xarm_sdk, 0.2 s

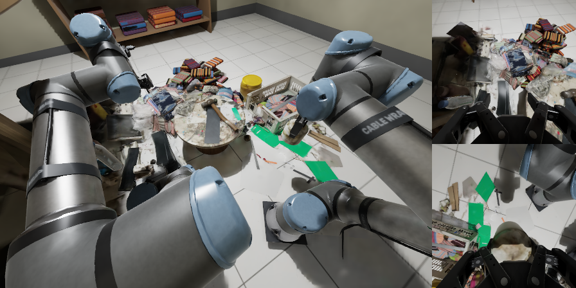R 291 -285 113, 0 0 -100, -82 57 0, 80. L 398 380 191, 42 23 -88, 46 -89 -1, 88. Camera -116 -13 578, 57 8 -82, 8 -100 -4
right.set_servo_cartesian([290.5, -285.2, 113.2, 179.8, 0.0, -124.8])
right.set_gripper_position(778)
left.set_servo_cartesian([398.2, 380.0, 190.8, -179.3, -28.7, 26.8])
left.set_gripper_position(849)

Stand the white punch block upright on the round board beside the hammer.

right.set_servo_cartesian([318.2, -171.2, 131.5, 179.9, 0.1, -124.7])
right.set_gripper_position(394)
left.set_servo_cartesian([398.2, 380.0, 190.9, -179.3, -28.7, 26.8])
left.set_gripper_position(850)
